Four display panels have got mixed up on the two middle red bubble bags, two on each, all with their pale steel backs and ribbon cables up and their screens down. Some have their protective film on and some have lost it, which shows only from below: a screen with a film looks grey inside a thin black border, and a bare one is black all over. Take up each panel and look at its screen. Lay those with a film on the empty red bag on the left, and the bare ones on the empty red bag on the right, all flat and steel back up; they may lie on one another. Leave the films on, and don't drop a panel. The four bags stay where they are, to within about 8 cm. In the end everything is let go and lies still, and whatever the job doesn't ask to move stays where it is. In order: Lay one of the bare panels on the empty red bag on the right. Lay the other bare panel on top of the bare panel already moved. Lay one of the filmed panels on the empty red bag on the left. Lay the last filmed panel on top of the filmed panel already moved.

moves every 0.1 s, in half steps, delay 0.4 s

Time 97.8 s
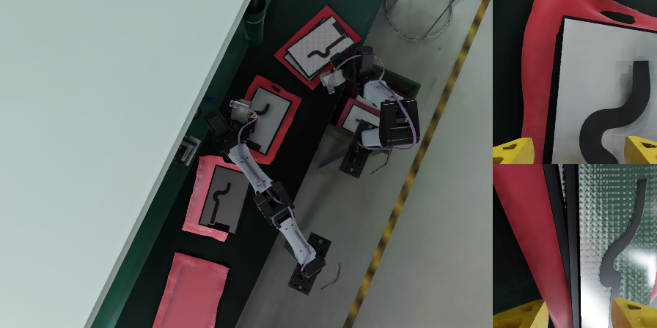C584 R582866379462573556454432557034 L506858333541565564590481461049

L498494500
L500494500
L500494500
L500494502
L500494500
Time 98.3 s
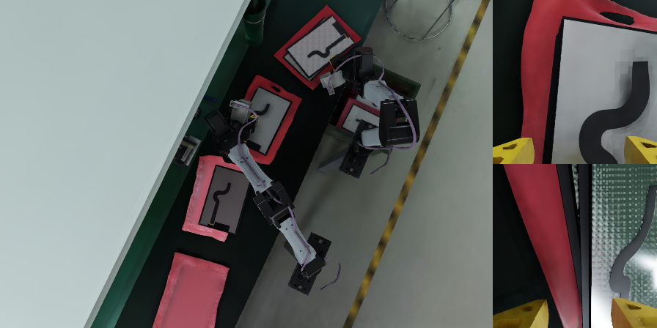C584 R582867378461574555454433558034 L506858333542565564590481460049

L500494500
L500494500
L500494500
L500494500
L500496500
L500496500
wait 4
R493480495498498500500
R485460490
